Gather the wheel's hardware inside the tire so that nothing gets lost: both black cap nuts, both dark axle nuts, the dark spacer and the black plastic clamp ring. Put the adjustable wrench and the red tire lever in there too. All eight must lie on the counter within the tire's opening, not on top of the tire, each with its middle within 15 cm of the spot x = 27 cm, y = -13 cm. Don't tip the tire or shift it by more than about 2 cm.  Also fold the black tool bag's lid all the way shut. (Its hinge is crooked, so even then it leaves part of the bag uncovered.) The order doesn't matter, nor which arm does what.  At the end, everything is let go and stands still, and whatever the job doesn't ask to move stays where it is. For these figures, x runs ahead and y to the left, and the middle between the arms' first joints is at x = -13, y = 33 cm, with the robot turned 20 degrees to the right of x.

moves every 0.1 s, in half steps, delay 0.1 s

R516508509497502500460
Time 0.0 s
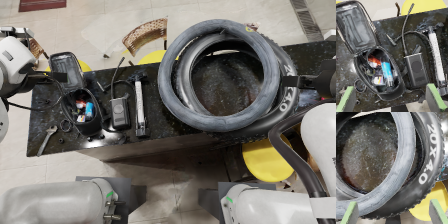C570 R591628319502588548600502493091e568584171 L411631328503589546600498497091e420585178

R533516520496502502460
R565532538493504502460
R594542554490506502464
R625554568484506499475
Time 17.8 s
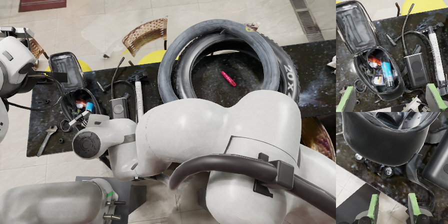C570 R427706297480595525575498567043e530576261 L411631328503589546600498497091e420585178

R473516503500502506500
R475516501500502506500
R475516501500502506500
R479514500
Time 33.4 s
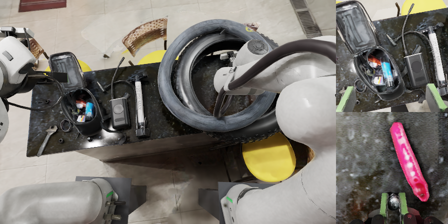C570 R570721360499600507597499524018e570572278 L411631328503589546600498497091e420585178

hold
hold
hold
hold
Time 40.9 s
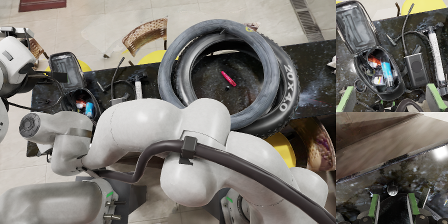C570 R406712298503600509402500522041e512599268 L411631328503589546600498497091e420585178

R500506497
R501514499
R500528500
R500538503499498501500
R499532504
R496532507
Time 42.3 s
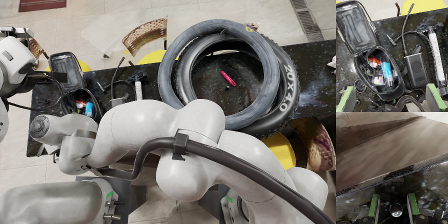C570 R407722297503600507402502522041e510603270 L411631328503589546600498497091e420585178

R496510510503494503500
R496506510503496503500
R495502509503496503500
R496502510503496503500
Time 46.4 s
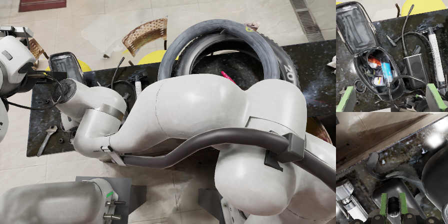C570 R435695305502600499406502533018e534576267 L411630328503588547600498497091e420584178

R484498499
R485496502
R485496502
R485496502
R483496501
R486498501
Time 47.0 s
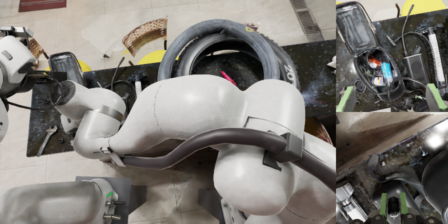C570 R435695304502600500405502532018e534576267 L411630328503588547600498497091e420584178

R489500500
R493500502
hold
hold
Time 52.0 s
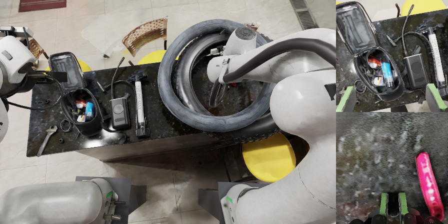C570 R562721366500600498595501530018e570576283 L411630328503588547600498497091e420584178

R510504504
R510502504
R510502504
R510500504
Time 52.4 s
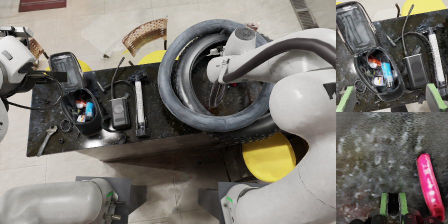C570 R562722367500600498595501530018e570576283 L411630328503588547600498497091e420584178

R510500501
R506500500
R504500498
hold
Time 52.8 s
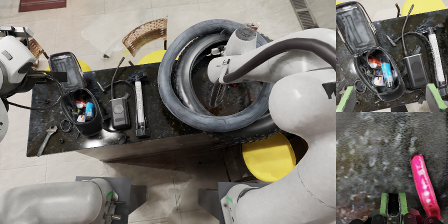C570 R563722367500600500596500529018e570576283 L411630328503588547600498497091e420584178

R500500497
R498500496
R498500496
R501500496
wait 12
R500498500500500500526 L487518491494502500460
R500498500500500500526 L472534486490502502460
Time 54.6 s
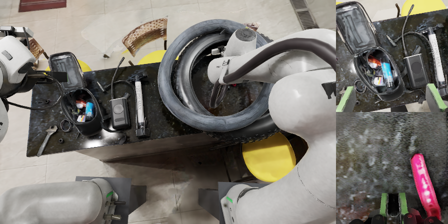C570 R563722367500600500596500529018e570576283 L411630328503588547600498497090e420584178

R501476499501500501526 L446564473480504504460
R503454497501500501517 L422588461473508505463
R514414485501502501507 L403614452468510506473
R521384471500504500500 L392628447463510504482
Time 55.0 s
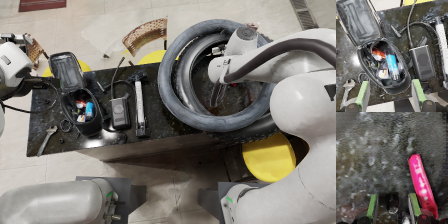C570 R564719368500600501596499529044e570574281 L404638324503592539600499496055e421582180

R540358447501508501500 L389638444461512505492
R555342428501512501500 L390642443461512505500
R568344408503514503500 L391644444461512505500
R576350396504516504500 L392646447461512505500
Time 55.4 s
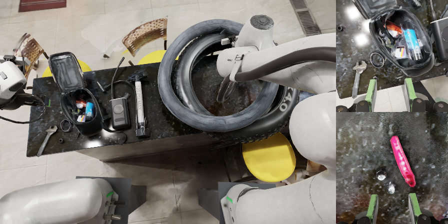C570 R570700364502600504597497524044e572566266 L388657316502598522600500492041e421575189

R581362385506518505500 L393650454462512506500
R583370380507518507500 L395654455465512506500
R585378377509518508500 L400654458468512506500
R587384376509518508500 L402650459468510506500
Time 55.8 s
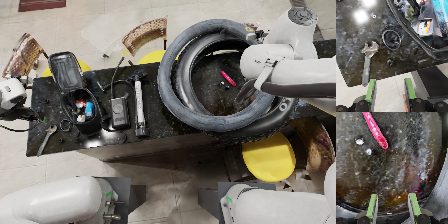C570 R585680351503600507599496514044e573559242 L374678308501600504599500488041e418565205

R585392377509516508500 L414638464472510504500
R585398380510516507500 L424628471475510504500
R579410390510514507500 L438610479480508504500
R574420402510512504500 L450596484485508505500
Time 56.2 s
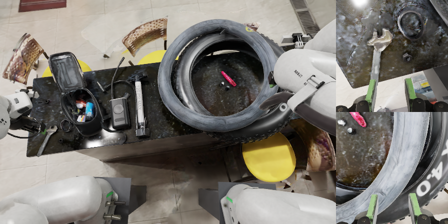C570 R600664334502599512600498502044e572559218 L364697302500600492599499486041e412559228

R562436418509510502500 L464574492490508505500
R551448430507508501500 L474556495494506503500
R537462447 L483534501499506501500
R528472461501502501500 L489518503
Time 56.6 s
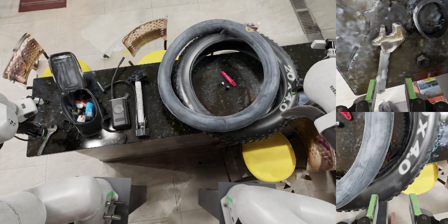C570 R611654321502599517600499494044e569563202 L359709300498599486599500485041e408558243

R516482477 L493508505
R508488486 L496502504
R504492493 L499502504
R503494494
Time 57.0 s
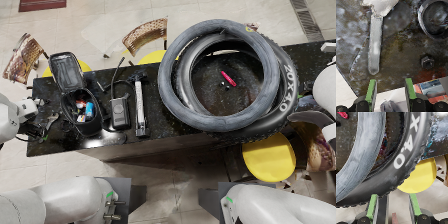C570 R613653319502598518600500492044e567565198 L358709300497599486599500484041e407559246

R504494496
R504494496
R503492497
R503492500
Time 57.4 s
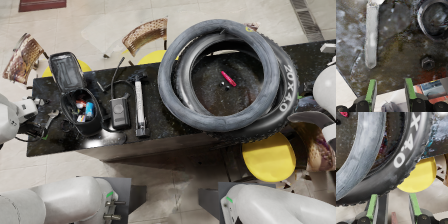C570 R613653318502598517600500493044e567565198 L358709301497599487598500482041e407559246

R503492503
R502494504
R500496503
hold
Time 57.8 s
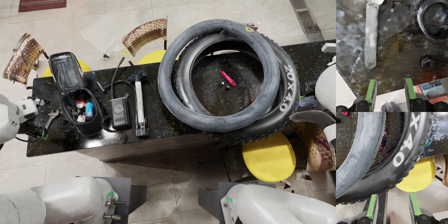C570 R613652318502599517600499494044e567565198 L358709301498599487598500482041e407559246

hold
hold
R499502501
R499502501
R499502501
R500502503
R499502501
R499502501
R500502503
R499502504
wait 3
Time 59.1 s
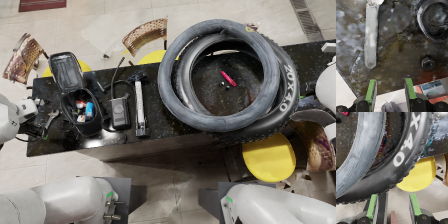C570 R613652318501599517600500494044e567565198 L358709301498599487598500482041e407559246

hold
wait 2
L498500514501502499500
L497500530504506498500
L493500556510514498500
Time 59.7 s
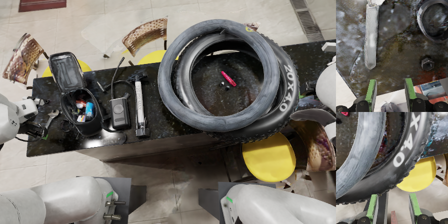C570 R613652318501599517600500494044e567564198 L359709301498599487598500483041e407559246

L486500580514520497500
L481510594517524496500
L480520593515524498500
L479524573508522500500
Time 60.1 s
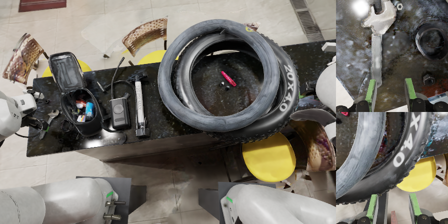C570 R613652318501599517600500494044e567564198 L358709313501600499597499474041e407560252

L484540550501516501500
L487546535499510501500
L491548524499506501500
L492540517
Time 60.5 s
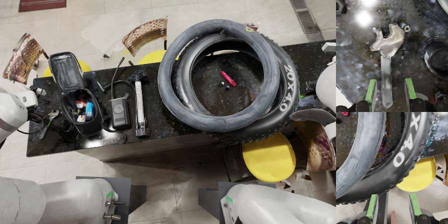C570 R613652318501599517600500494044e567564198 L357713318501600501595500469041e407561261

L492534514
L492530512
L492526512
L493526510
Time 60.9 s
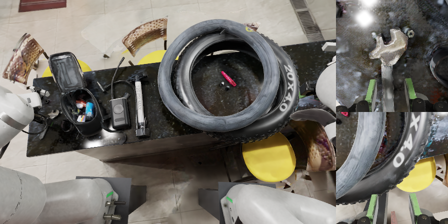C570 R613652319501599517600500494044e567564198 L357718319500600501595500469041e406564267

L496520510
L496520510
L496522510
L496518510
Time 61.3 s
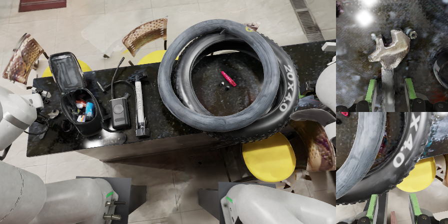C570 R613652319501599517600500494044e567564198 L356721319500600501595500469041e406565270

L496514510
L498508511
L498506511
L499504510
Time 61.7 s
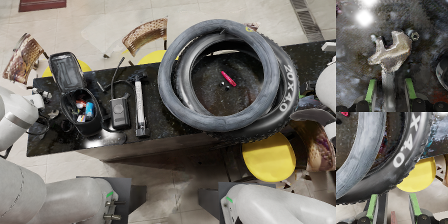C570 R613652319501599517600500494044e567564198 L356722319500600500595500468041e405566272

L499502504
L500502503
hold
hold
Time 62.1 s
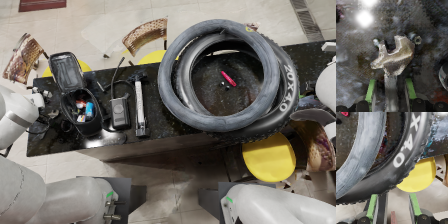C570 R613652319501599517600500494044e567564198 L356723320500600500595500467041e405566273

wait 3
L501502499
hold
L501504499
L500500500
hold
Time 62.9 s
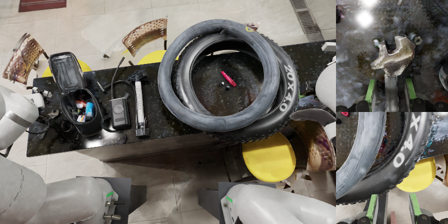C570 R613652319501599517600500494044e567564198 L356723320500600501595500468041e405567273

hold
hold
L500498500500500500460
L500498500497500500460
L501498499497500500462
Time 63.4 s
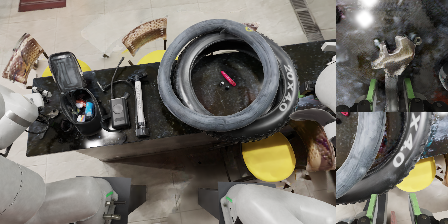C570 R613652319501599517600500494044e567564198 L356723321500600501595500468034e405567273

L500500497497500500472
L501500496497500500481
L501500496497498500483
L501488496500498500483
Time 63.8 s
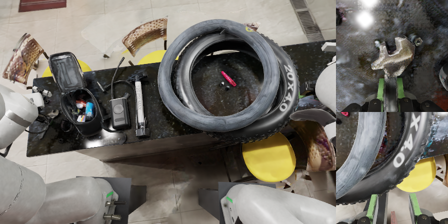C570 R613652319501599517600500494044e567564198 L356723321500600501594500467018e405566273

L503474497500498500483
L510438504
L519402512
L544360529506498500490
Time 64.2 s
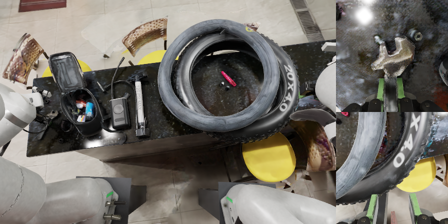C570 R613652319501599517600500494044e567564198 L355721320499600497594500466018e405565270

L567332542508498497490
L593328553510498495490
L607334558511498497490
L622350563510500498490
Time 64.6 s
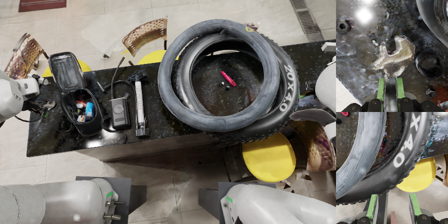C570 R613652319501599517600500494044e567564198 L364698327499600497594500466018e409559250

L632364569507502498490
L639378573506502500490
L644388577
L648400578506502500490
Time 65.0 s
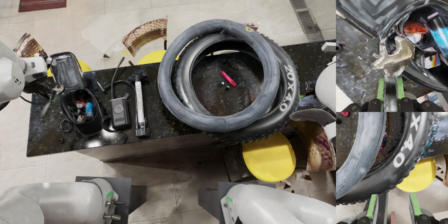C570 R613652319501599517600500494044e567564198 L381683335500600498594500465018e412558238

L652408580
L659418578504502496490
L662424578
L665432578503502497490
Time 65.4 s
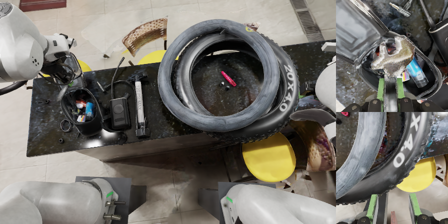C570 R613652319501599517600500494044e567564198 L403671346498600500593501463018e415558237

L669440579
L673450577500502497490
L676458577
L679466574500502494490
